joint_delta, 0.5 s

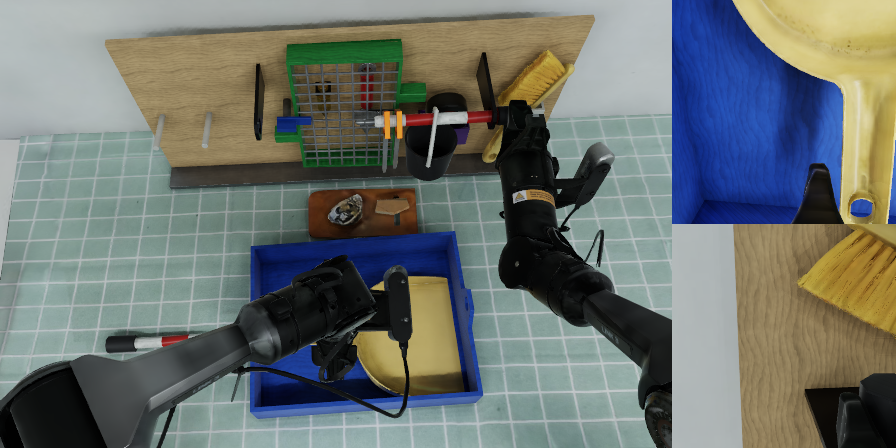R joints 20 97 -47 34 -45 66, 471 -221 238, 99 -5 -9, -9 0 -100, 24. L joints -58 104 -77 12 65 27, 231 24 112, 15 7 -99, -99 -2 -16, 56. Camera 12 -9 858, 45 3 -89, 0 -100 -4

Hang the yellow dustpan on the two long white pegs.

R500500500500500500476 L505543501505489498501
